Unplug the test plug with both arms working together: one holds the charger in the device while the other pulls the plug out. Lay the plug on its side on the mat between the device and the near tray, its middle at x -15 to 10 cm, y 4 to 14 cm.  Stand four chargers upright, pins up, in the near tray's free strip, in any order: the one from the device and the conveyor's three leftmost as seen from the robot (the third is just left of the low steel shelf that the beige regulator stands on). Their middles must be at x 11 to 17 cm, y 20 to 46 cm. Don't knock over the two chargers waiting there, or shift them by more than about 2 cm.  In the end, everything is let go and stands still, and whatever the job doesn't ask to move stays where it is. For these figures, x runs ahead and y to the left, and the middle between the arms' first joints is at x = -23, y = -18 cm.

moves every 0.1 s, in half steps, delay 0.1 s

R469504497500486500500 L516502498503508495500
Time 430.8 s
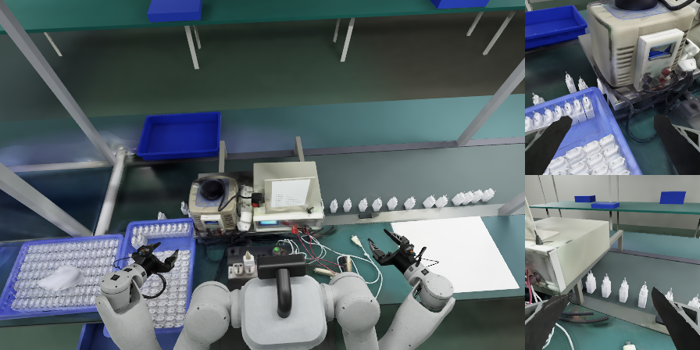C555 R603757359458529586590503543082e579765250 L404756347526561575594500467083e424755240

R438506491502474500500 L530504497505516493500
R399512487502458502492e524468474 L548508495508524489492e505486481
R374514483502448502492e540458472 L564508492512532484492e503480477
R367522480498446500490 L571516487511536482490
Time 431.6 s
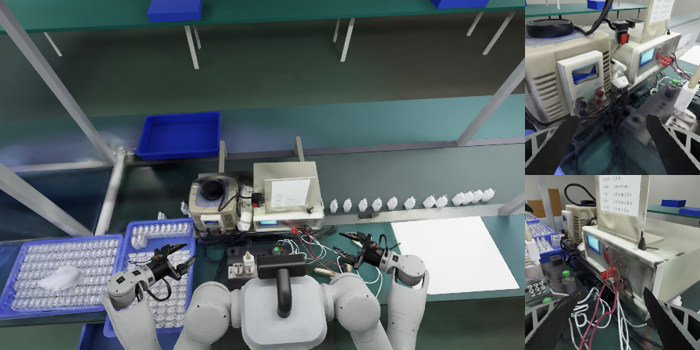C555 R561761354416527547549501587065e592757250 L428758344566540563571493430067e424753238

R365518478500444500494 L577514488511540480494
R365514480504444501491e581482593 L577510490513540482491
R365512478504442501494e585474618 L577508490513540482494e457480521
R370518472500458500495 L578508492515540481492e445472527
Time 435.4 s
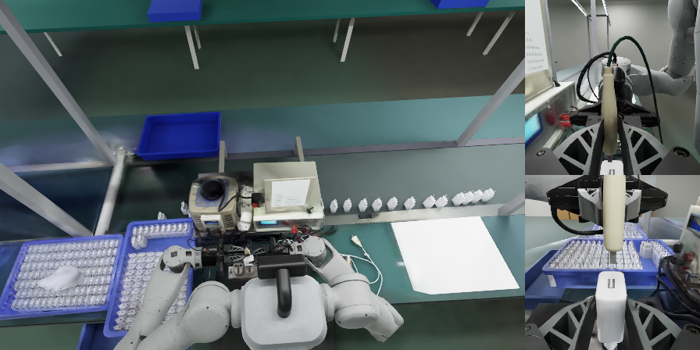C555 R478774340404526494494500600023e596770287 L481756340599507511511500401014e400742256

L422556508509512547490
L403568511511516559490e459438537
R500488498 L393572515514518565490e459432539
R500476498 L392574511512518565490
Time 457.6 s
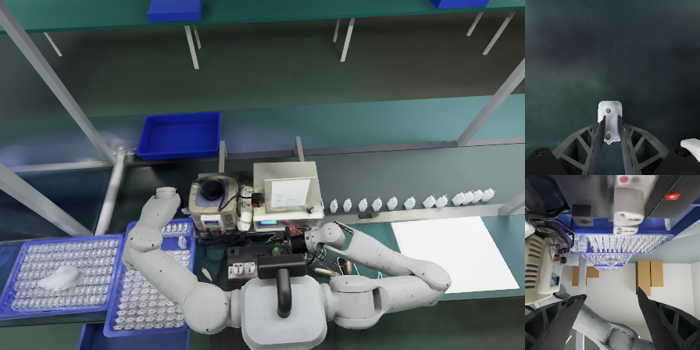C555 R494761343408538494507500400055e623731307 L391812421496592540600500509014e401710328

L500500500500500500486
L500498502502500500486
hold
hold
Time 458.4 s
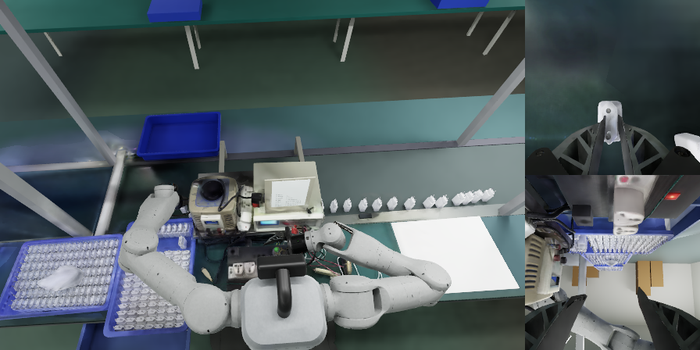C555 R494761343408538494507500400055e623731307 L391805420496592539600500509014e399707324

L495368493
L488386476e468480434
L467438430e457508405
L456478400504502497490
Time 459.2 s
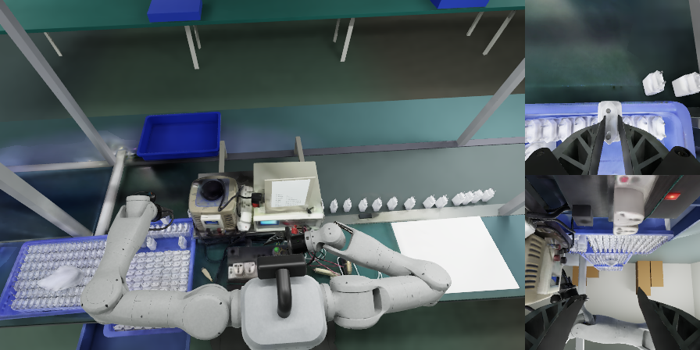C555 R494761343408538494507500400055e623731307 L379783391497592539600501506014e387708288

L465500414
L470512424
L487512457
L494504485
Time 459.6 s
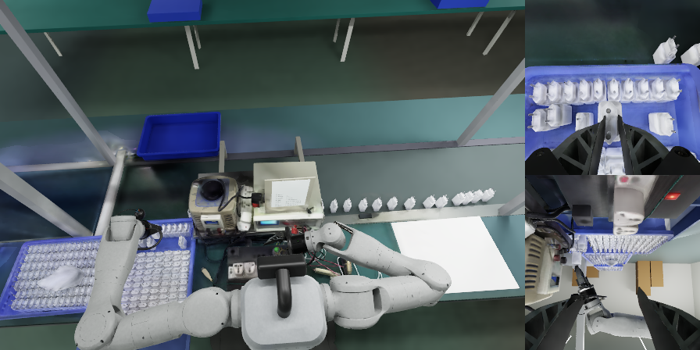C555 R494761343408538494507500400055e623731307 L373783375497591541600500506014e388713271

hold
hold
hold
L500532500
L502564500
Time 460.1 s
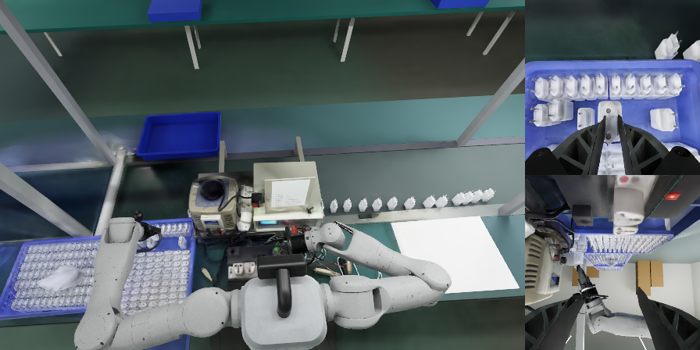C555 R494761343408538494507500400055e623731307 L372784374497591541600500507014e388713270

L503598493
L501612496
L501588494
L501554492
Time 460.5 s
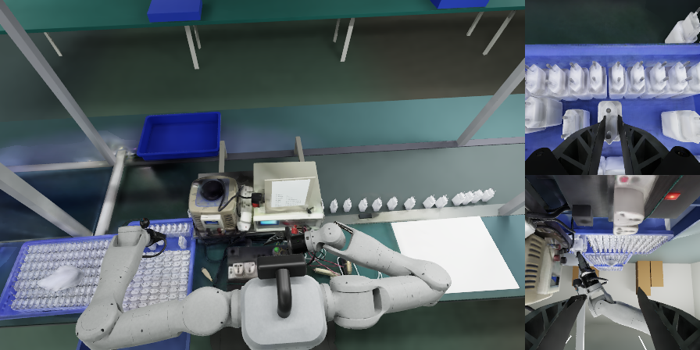C555 R494761343408538494507500400055e623731307 L372802374498591542600500507014e387713274

L500534500
L500534498
L502522498498500500516
L502508498498500500516
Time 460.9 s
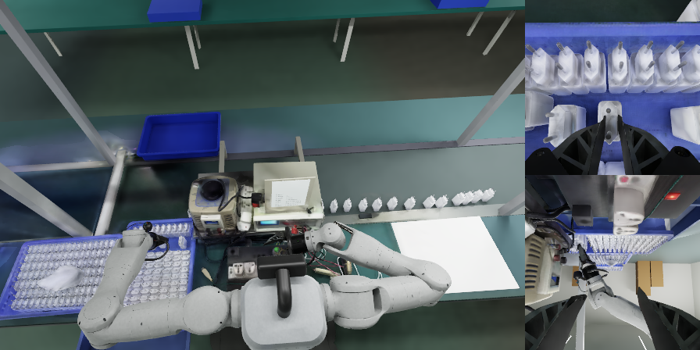C555 R494761343408538494507500400055e623731307 L372809374498591541600500507015e387712277

L500500502500500500513
hold
hold
hold
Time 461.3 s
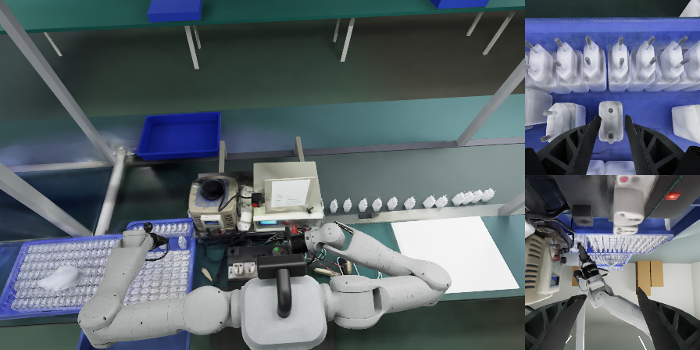C555 R494761343408538494507500400055e623731307 L372810374497591541600500507028e387712277

hold
L500478500
L500456500
L509426521
L522408535
L548436574506496489520
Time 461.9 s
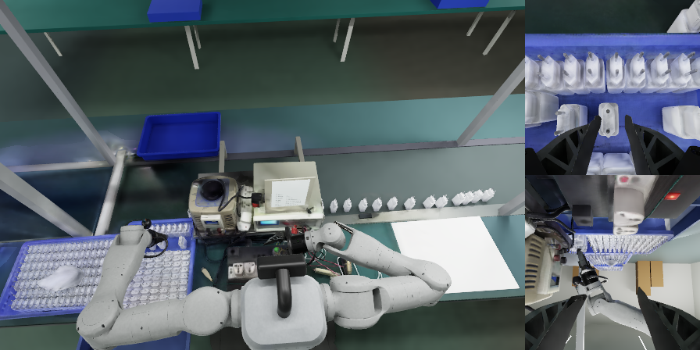C555 R494761343408538494507500400055e623731307 L374800375497592539600500507028e387712277

L566478597507492477520
L575504606502494475529
L575510608502492475519
L561514582501494482519
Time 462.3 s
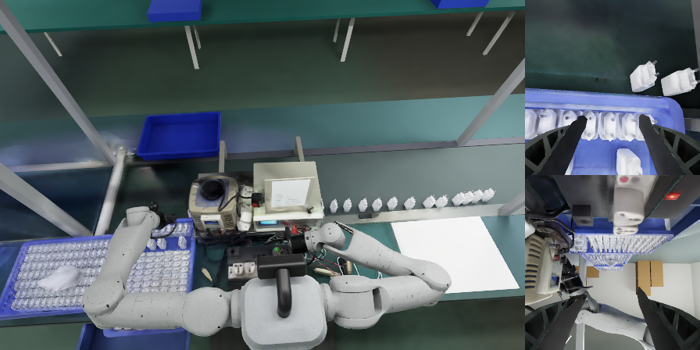C555 R494761343408538494507500400055e623731307 L387795394510590543598483513059e387710290

L541514556500496488510e511512557
L518510526499498494505e506516525
L509512503
L499508494
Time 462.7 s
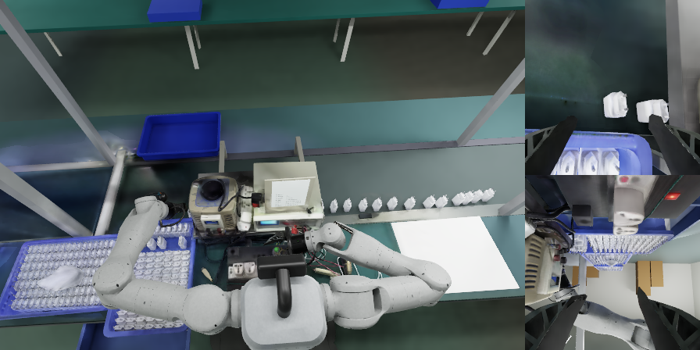C555 R494761343408538494507500400055e623731307 L394796405516588544596475515073e388710301

hold
hold
L504526512500504502500
L510552523500510502500
L514566524498508500500
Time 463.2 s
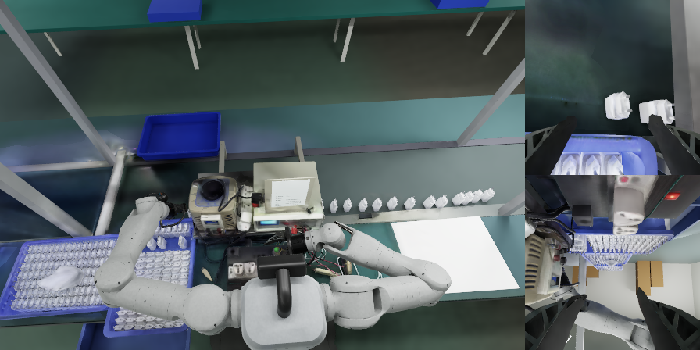C555 R494761343408538494507500400055e623731307 L395799406516588545596475513073e389711303

L512566524
L513554520
L512544514
L505524507498500500460
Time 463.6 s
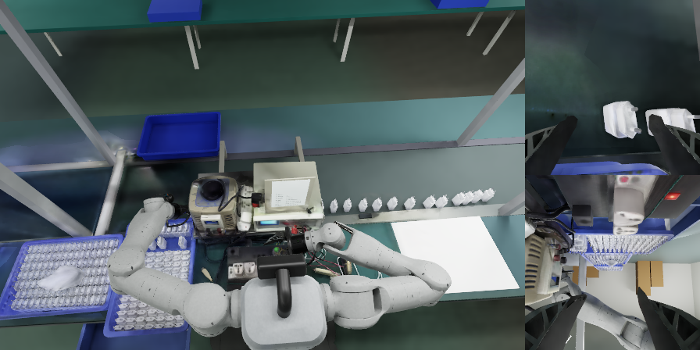C555 R494761343408538494507500400055e623731307 L397810411517588544596476511073e392714312

L502510502498500500460
L500502500500500500460
L502500500500500500460
L502500500500500500471
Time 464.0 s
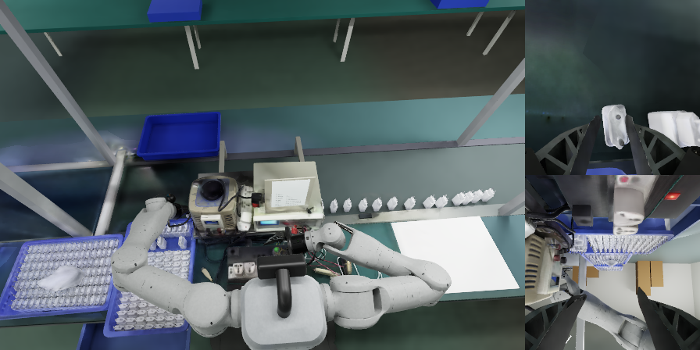C555 R494761343408538494507500400055e623731307 L397812412517589543596476511022e393715314

L502500500500500500486
L500500500500500500486
L500500500500500500486
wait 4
L496470499
L490438498
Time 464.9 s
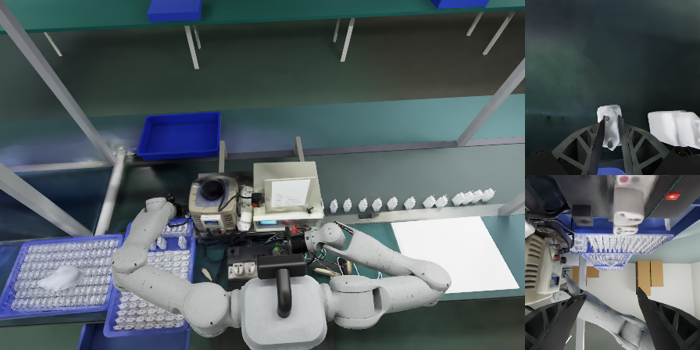C555 R494761343408538494507500400055e623731307 L397812411517589542596476511015e393715313

L476392502
L472366502
L470370490
L472386476505500505490
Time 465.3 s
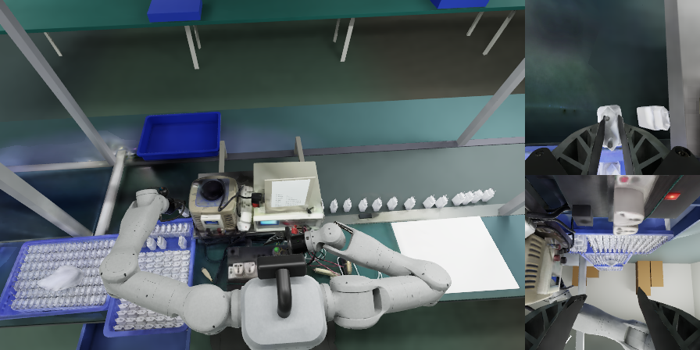C555 R494761343408538494507500400055e623731307 L394793409517589541596476511015e390710306

L469438428502502516490
L472476395501504522490
L472504371499504522490
L475506374499506522490
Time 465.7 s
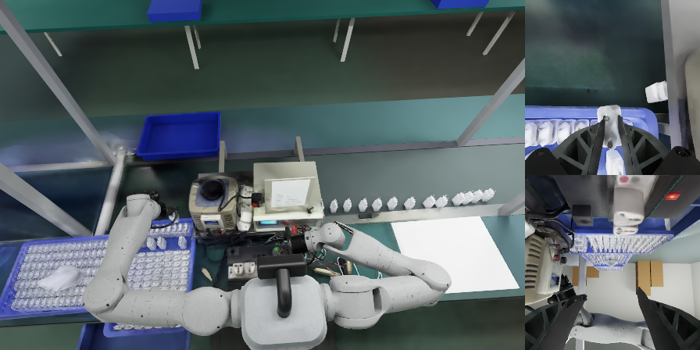C555 R494761343408538494507500400055e623731307 L388783393507591541599488509015e387709288

L481504402498504516490
L485500431500500512490e510490432
L491498467501500506490e505484467
L495510481
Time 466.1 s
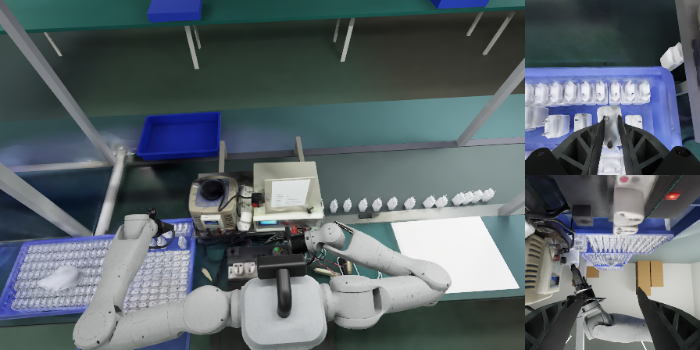C555 R494761343408538494507500400055e623731307 L385783376498591541600499506015e388711271

L497506494
hold
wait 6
L500532500
L500562500
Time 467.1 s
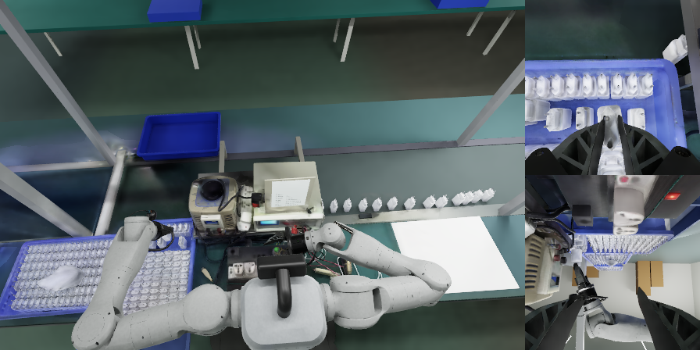C555 R494761343408538494507500400055e623731307 L384784375498591541600500506015e388710270

L503598493
L503612495
L505590491
L505554493
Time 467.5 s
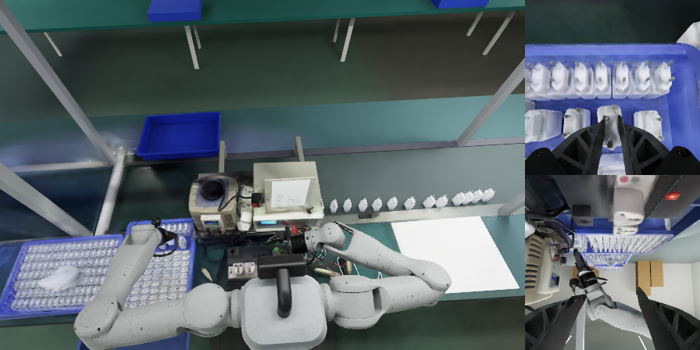C555 R494761343408538494507500400055e623731307 L384802375498591541600500507015e387710275

L504536499
L504534497
L504522497500500500516
L502510500500500500516
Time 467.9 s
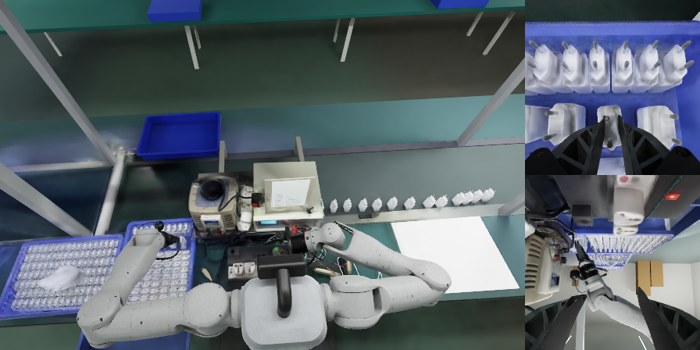C555 R494761343408538494507500400055e623731307 L384809375498591541600500507015e387711278

L502504500500500500513
hold
hold
hold
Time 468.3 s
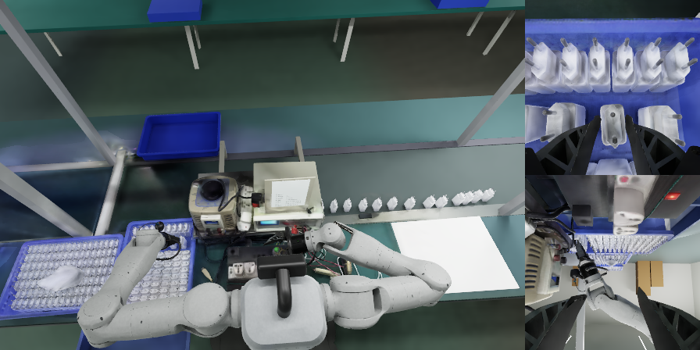C555 R494761343408538494507500400055e623731307 L384810375497591541600500507029e387711278

L502480500
L502460500
L498430502
L498412498
L492408473502500502531
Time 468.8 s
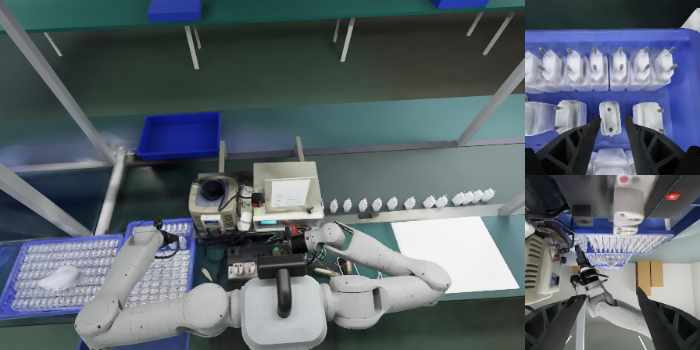C555 R494761343408538494507500400055e623731307 L385801373498592540600500506029e387710273

L487414445502500502531
L487438441502498500538e521472428
L489458453504498499523e518464449
L493488467498498500512
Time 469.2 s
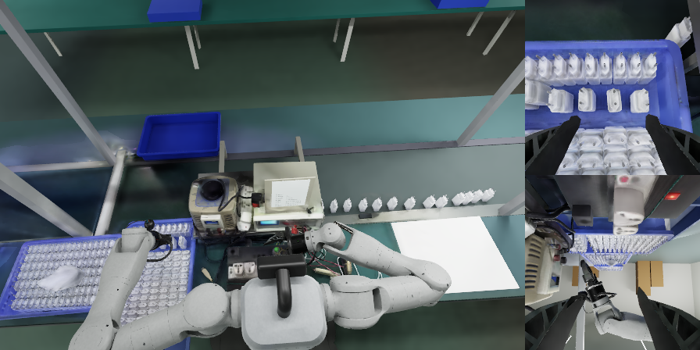C555 R494761343408538494507500400055e623731307 L384786365498591542600499506072e390708261

L494500485
hold
hold
hold
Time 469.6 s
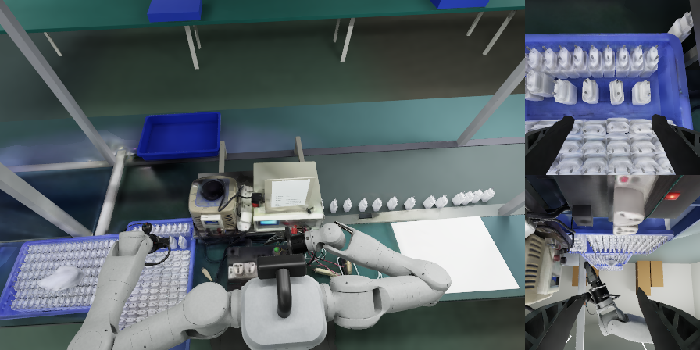C555 R494761343408538494507500400055e623731307 L383785362497591541600500507079e391705258

hold
hold
hold
hold
